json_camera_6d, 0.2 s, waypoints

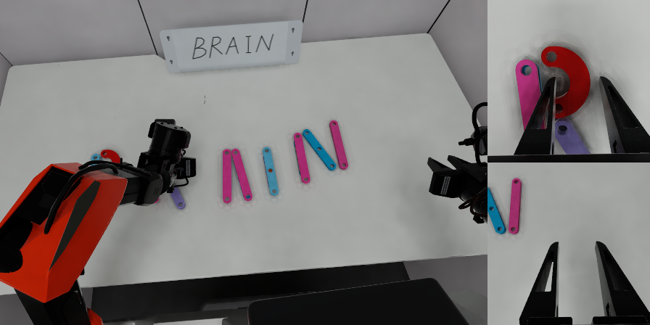R 373 1 604, -7 -47 88, 99 -10 3, 33. L -164 -3 765, 0 -23 97, 100 2 0, 40. Camera 712, 0 -40 -91
{"right": {"position": [0.373, 0.001, 0.604], "rotation": [-0.069, -0.879, -0.472, 0.995, -0.096, 0.032], "gripper": 0.033}, "left": {"position": [-0.164, -0.003, 0.765], "rotation": [0.023, -0.972, -0.233, 1.000, 0.024, 0.001], "gripper": 0.040}}

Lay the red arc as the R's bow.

{"right": {"position": [0.373, 0.001, 0.604], "rotation": [-0.070, -0.877, -0.475, 0.995, -0.097, 0.032], "gripper": 0.032}, "left": {"position": [-0.169, -0.033, 0.699], "rotation": [0.018, -0.969, -0.247, 1.000, 0.020, -0.004], "gripper": 0.032}}
